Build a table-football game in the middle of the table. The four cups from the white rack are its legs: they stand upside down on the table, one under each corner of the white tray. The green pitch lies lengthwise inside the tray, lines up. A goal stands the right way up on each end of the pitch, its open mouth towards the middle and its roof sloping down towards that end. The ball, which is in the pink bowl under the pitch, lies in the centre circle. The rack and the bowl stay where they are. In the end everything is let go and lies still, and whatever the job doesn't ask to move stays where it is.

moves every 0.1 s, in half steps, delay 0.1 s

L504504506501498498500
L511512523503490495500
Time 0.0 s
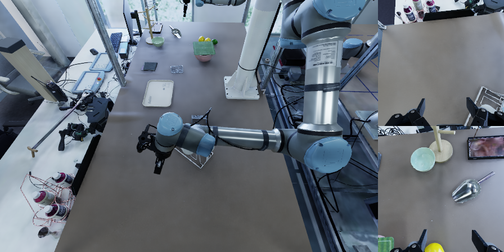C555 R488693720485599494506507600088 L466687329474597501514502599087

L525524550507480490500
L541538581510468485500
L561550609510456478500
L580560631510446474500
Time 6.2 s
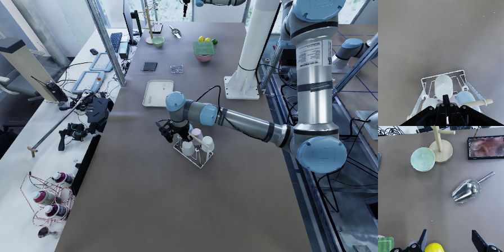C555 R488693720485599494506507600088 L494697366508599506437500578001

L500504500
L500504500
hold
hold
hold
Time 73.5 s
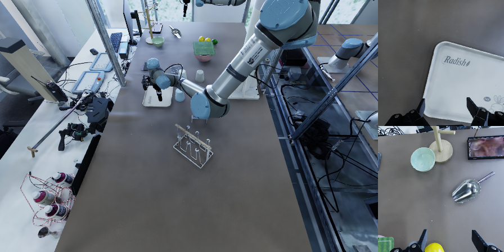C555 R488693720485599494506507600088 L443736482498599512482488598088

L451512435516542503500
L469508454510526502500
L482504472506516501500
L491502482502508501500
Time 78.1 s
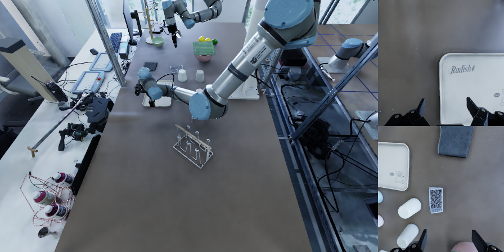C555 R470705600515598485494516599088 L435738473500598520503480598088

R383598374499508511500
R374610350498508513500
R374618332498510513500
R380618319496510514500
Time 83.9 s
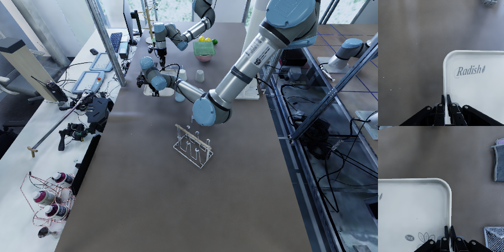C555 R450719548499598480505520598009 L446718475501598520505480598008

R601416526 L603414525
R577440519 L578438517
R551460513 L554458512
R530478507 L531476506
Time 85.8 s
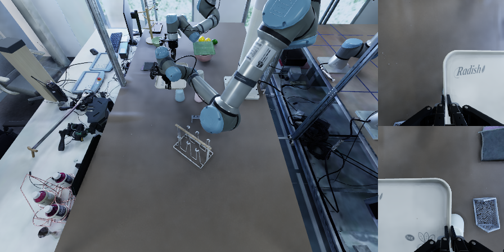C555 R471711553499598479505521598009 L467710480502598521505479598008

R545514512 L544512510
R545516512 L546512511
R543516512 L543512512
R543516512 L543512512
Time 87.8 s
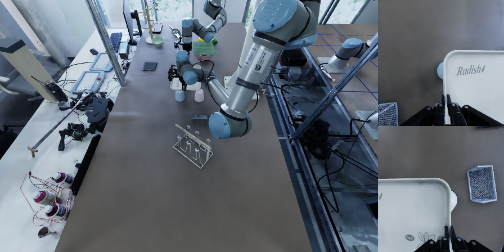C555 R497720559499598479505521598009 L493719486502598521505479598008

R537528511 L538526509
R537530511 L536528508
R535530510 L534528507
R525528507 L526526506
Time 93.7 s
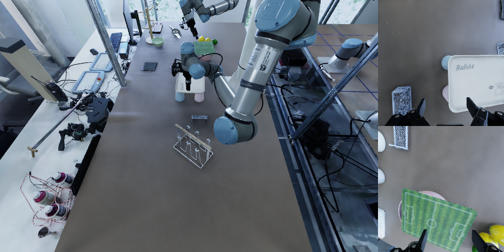C555 R519711653538592487474524594088 L499702477501598520505480598087

R573484625468494489500
R569484608469496492500
R561484591471498495500
R551486575475500497500
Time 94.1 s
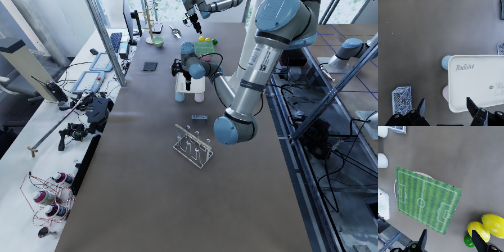C555 R526709666542588478474536590088 L499702477501598520505480598087

R542490557480502500500
R530492541485502499500
R518496526491502500500
R511498514
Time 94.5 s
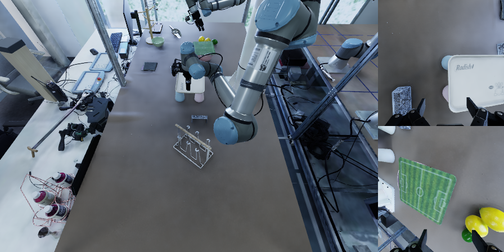C555 R532707674543585469474544586088 L499702477501598520505480598087

R506500507
R503500504
hold
hold
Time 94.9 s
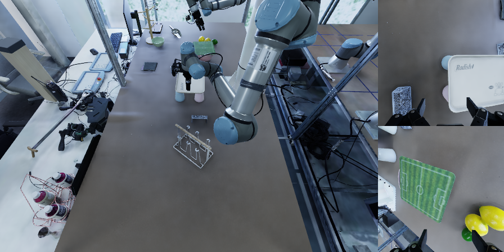C555 R533707675543585468474545586088 L499702477501598520505480598087

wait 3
R501506498487506500460
R499510497474514499460
R500514496462520500460
R498518495453524500490
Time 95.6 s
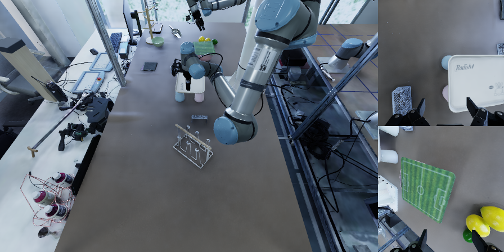C555 R533708675542582462477550583077 L499702477501598520505480598087

R498518495450526503460
R498520495447528504468
R496520494448530507482
R497520492448530507482
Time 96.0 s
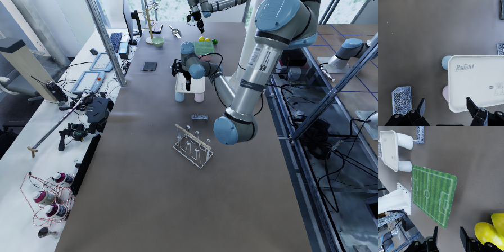C555 R533711674536572441486567573041 L499702477501598520505480598087

R497520492449532509489
R497520492449532509500
R497522492451534510500
R497522492453536511500
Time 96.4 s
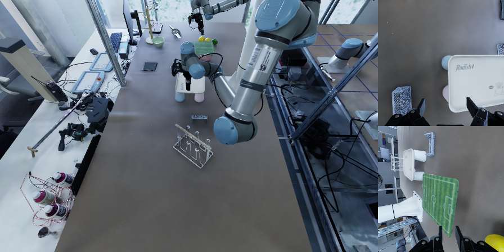C555 R533713673525558423492581558030 L499702477501598520505480598087

R497522492456540513500
R497524492458542513500
R495526491464546516500
R495528491468548516500
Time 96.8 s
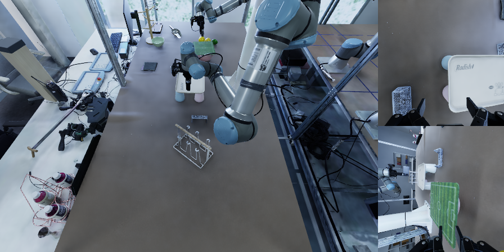C555 R532716671508543410496590543030 L499702477501598520505480598087

R496530489478552518500
R496532489485554517500
R495534487498554519500
R495534487508554521500
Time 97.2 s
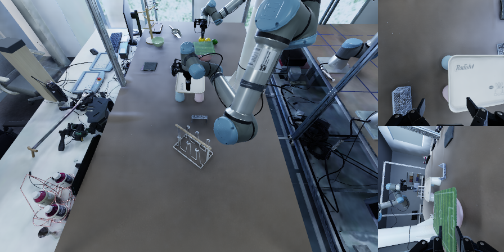C555 R532719670489535407498594535030 L499702477501598520505480598087

R497532479510540516500
R499528473510528511500
R500526467508514506500
R502522463505506504500
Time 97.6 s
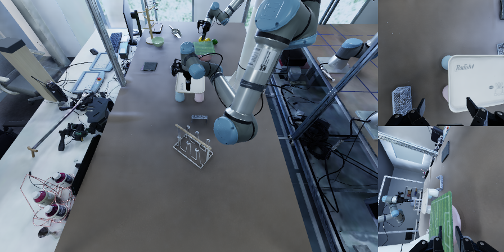C555 R531722667470536412498593538030 L499702477501598520505480598087

R504520460
R504520458
R504508464500500500492
R501496470498500499492
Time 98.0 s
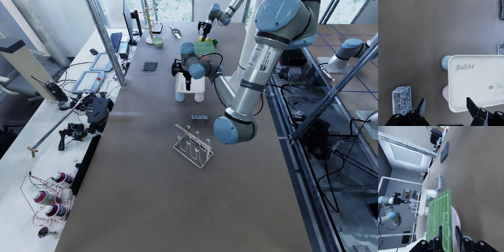C555 R532725663467537413498592540030 L499702477501598520505480598087

R500480478498500499488
R501468485498500499488
R501450489500500500488
R502438492500500500491
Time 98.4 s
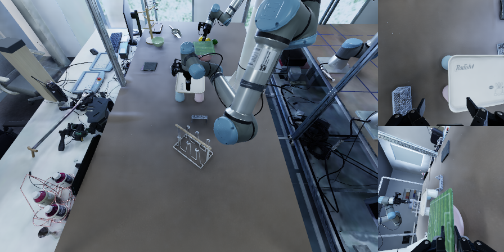C555 R532724660467536413498592539021 L499702477501598520505480598087

R502426490500500500489
R502418486500500500490
R501416483500500500485
R502414481500500500487
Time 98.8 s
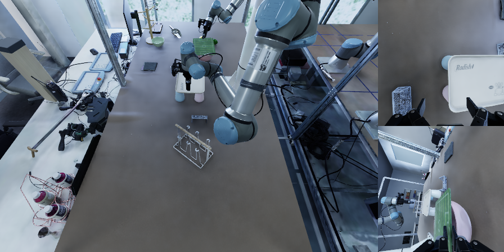C555 R532714659467536413498592539011 L499702477501598520505480598087

R503434484500500500490
R502454487500500500492
R502462492500500500495
R502462496
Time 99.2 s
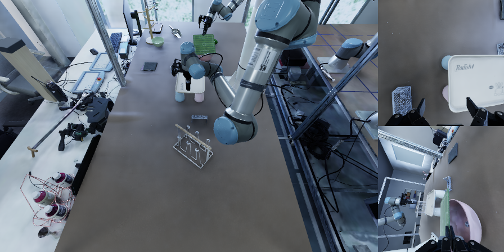C555 R532707657467537413498592539005 L499702477501598520505480598087

R501448498
R501434498
R498422490
R498416481
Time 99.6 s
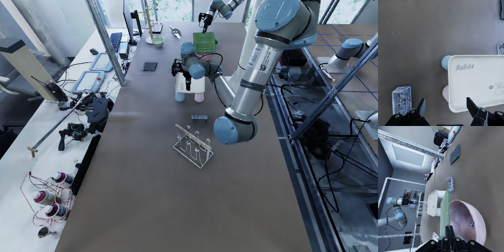C555 R532702657467537413498592539005 L499702477501598520505480598087

R492420465
R490424451
R491444458
R493462468
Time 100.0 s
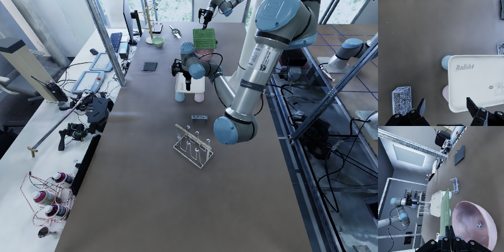C555 R531692654467537413498592539005 L499702477501598520505480598087

R497478479
R498488486
R500492491
R498496495
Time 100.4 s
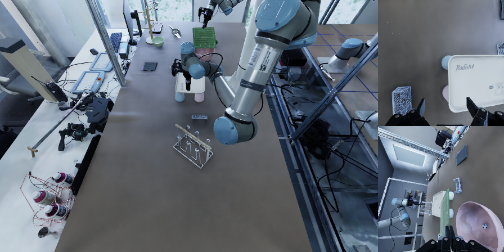C555 R530689652467537413498592539005 L499702477501598520505480598087

hold
hold
hold
hold
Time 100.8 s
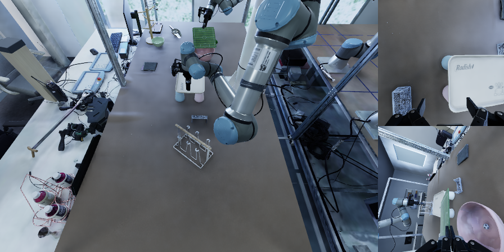C555 R530689651467536413498592539005 L499702477501598520505480598087

hold
R494506495
R474516475498500499496
R445530439496502500496
R414550395
R387566345493504501496
R372580293493506501496
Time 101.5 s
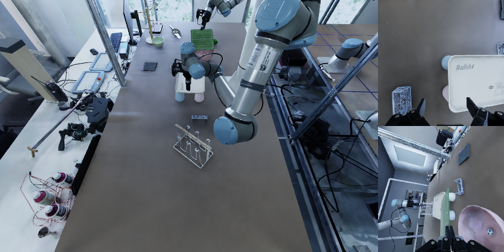C555 R523693643467535412498593538005 L499702477501598520505480598087

R397564325493504501496
R399568288494506499496
R408568255494506499496
R430552297496506500496
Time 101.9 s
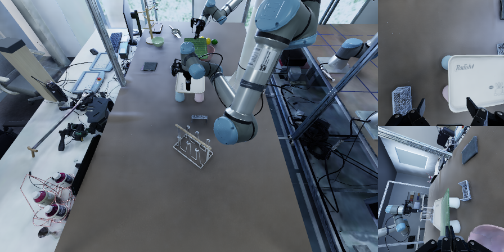C555 R509701619465532412499594535005 L499702477501598520505480598087

R438552261496508500496
R453544234496508500496
R467534283496506500496
R480528261496506498496
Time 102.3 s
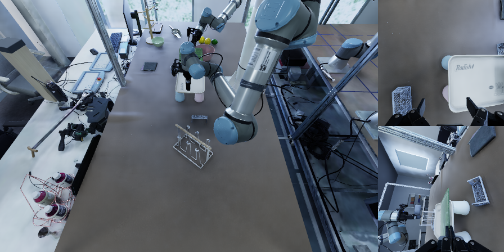C555 R501707590462530413500595533005 L499702477501598520505480598087

R495518259498506499496
R506510257498508499496
R516502280498506499496
R518498327
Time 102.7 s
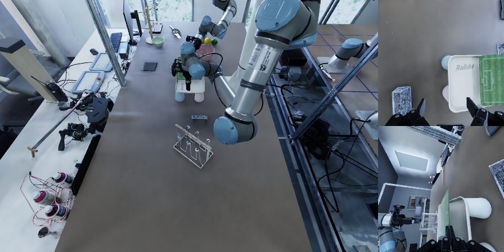C555 R500709562460529413501595531005 L499702477501598520505480598087

R516496386
R512498433
R507500466
R505500485
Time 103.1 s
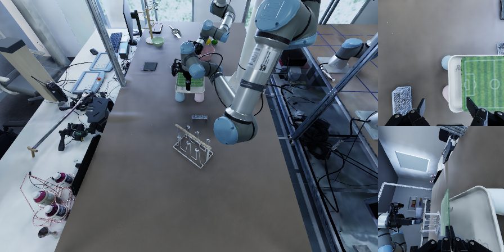C555 R502709549459529413502595531005 L499702477501598520505480598087

R503502493
R502502496
hold
hold
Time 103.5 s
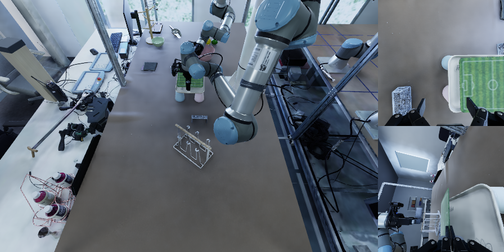C555 R502709547459529413502595531005 L499702477501598520505480598087

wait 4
R501510503
R503520504
R503530504500502500496
R505536504
R503532504
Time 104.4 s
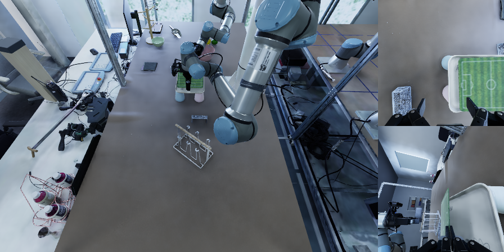C555 R502711547459529414502595531005 L499702477501598520505480598087

R504526502
R502520501
R502516501
R500514500509500500514
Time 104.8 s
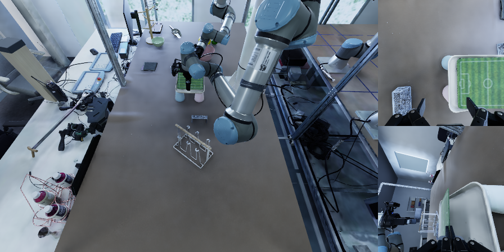C555 R503714547458529414502595531005 L499702477501598520505480598087

R500512500519500498512
R500514500529500498520
R501516498538500498520
R498518499545500499517
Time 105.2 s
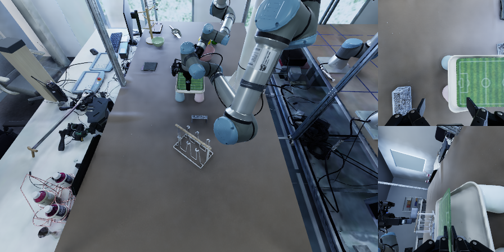C555 R503717547458537417503592539018 L499702477501598520505480598087

R498522499549500499511
R497526501552500498507
R499532502555500497500
R498526508541500497500
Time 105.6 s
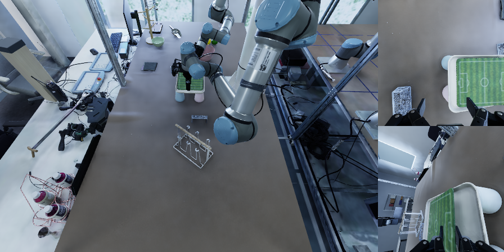C555 R503720547459553426503582557028 L499702477501598520505480598087

R499516515528500498500
R500508520516500499500
R500502524507500499500
R501498527
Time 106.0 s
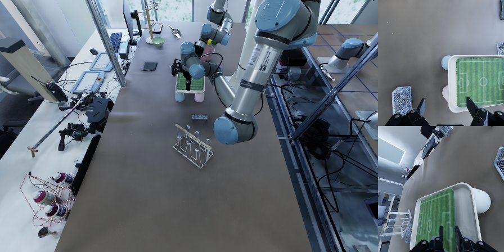C555 R503722549459562433504575566029 L499702477501598520505480598087

R500494529
R499484535
R500472538
R502468532488498492500
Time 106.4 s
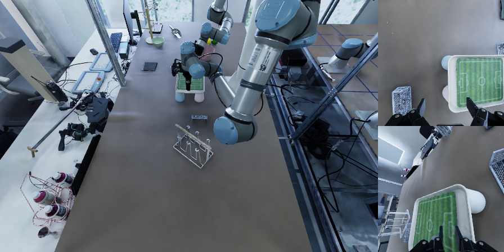C555 R503721552459562433504575567029 L499702477501598520505480598087

R502468528477496483500
R505470522465494475500
R507472519457490469500
R508472517455486463500
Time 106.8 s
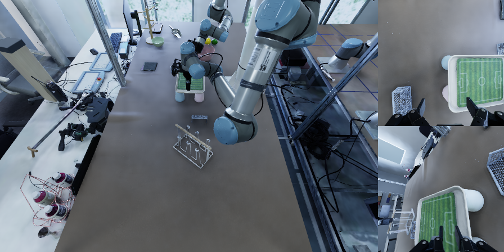C555 R504718555465558426509580559029 L499702477501598520505480598087

R509470518455482463500
R512470521456478462500
R512470526459474461500
R513468528463470461514
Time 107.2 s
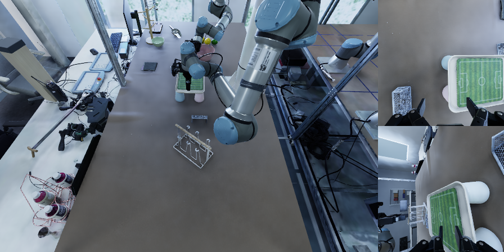C555 R505714557479547414518588544029 L499702477501598520505480598087

R516466532468466460514
R516464536472462460514
R519462540479458461514
R521460545484454464505
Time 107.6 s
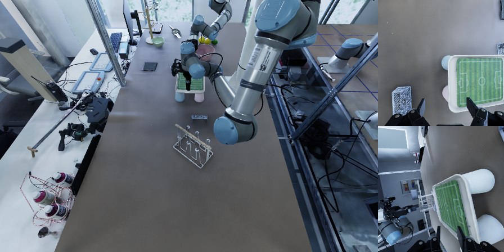C555 R507710560499536407527590535043 L499702477501598520505480598087

R522458548492450465500
R524456553499448469500
R524454556507446472500
R524454558516446476500
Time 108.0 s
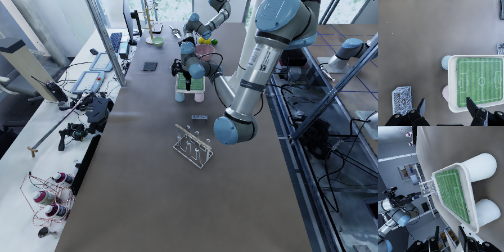C555 R510705565524531408533587538043 L499702477501598520505480598087

R525454560524446482500
R523454564530448488500
R524452567537450493500
R523452568543454498500
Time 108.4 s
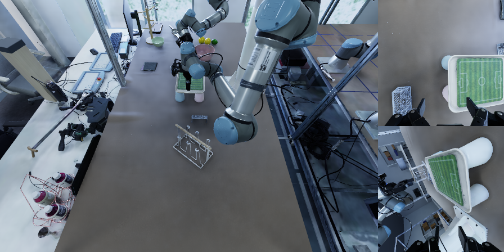C555 R513699572546536419529580552043 L499702477501598520505480598087

R523452568547458503500
R523450568549462508500
R523450568552466511500
R522450570552470516500
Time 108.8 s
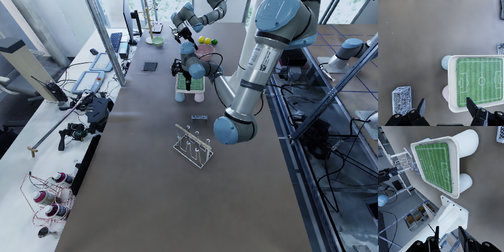C555 R517693581559551437518568571043 L499702477501598520505480598087

R522450570554474521500
R521450572554480526500
R521450572554484530500
R521450572553488534500
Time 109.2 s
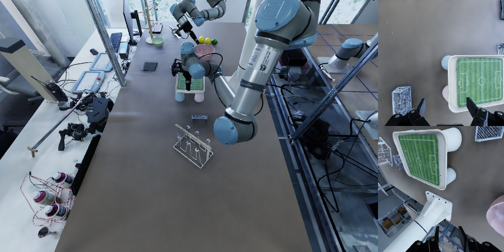C555 R520688588560565454506554584043 L499702477501598520505480598087

R522450575552490536500
R515462558537494529500
R510472540526496521500
R504484524515498511500
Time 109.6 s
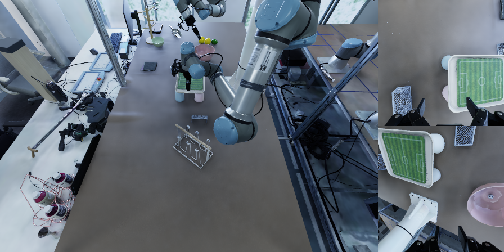C555 R523682596552581473495534594043 L499702477501598520505480598087

R500490513508500506500
R498496508
R500496504
hold
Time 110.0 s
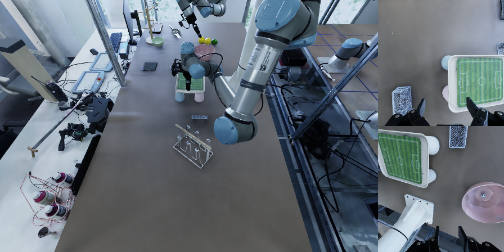C555 R523681598550583476494531595043 L499702477501598520505480598087

hold
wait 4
R499506502
R502522510504498502500
R507548523510498502500
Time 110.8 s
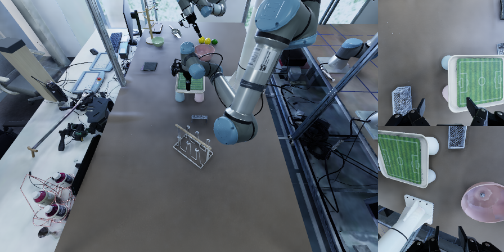C555 R523681598549584476494531595043 L499702477501598520505480598087

R512578539517496506500
R519608553524496509500
R524634567531496515500
R526652576533498520500
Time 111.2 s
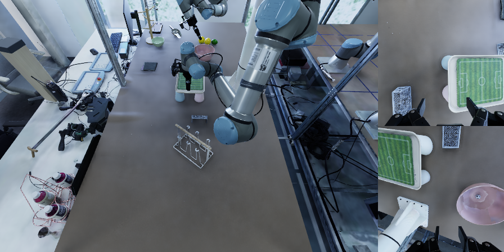C555 R524691603547587483492523597043 L499702477501598520505480598087

R527666584535500525500
R527672588534502531500
R527672588531506537500
R526666585526508539500
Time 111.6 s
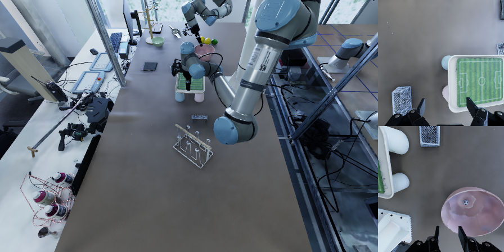C555 R527710613537593496490508599043 L499702477501598520505480598087

R525654578520512543500
R526638572514514544500
R526620563508516544500
R524602556505518542500
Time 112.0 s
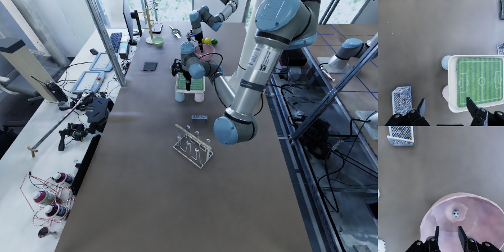C555 R530728622520598503494498600043 L499702477501598520505480598087

R522582546500518538500
R521564539495518533500
R519546531494516526500
R514532522495512520500
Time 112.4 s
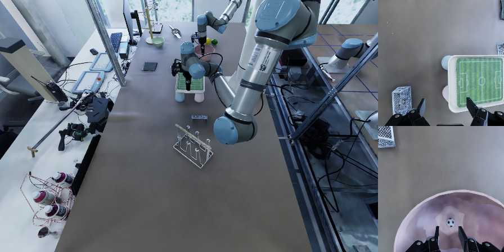C555 R532738627505600501501498600043 L499702477501598520505480598087

R510520516497508512500
R506512510499504506500
R504506506
R502504505
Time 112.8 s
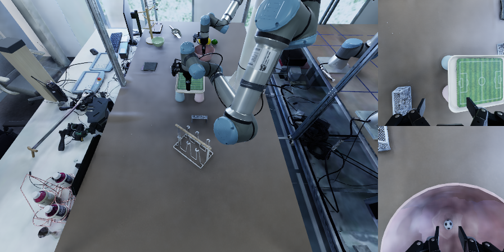C555 R533740628500600500505500600043 L499702477501598520505480598087

R503504504
R503502504
hold
hold
